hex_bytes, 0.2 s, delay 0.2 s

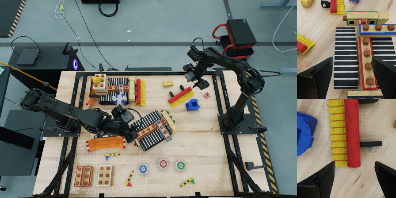R 263 922 547, -19 97 -14, -51 2 86, 49. L -66 833 275, 61 71 37, 51 1 -86, 49. Camera 1016, 0 90 43, 100 0 0

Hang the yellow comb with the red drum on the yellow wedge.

8177F77FE8057F980C62A800800800800800800609
